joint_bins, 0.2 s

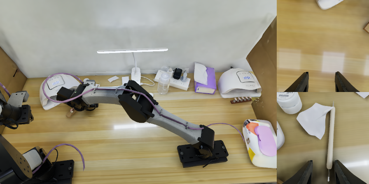R joints 64 159 137 -54 42 68, 352 149 15, 69 -13 -71, -18 -98 0, 27. L joints 29 59 43 -57 9 27, 193 387 132, 32 0 -95, 0 -100 0, 32. Camera -222 -15 781, 60 -8 -79, -13 -99 0

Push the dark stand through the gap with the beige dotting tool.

128 128 127 129 128 128 73 128 128 128 128 128 128 92
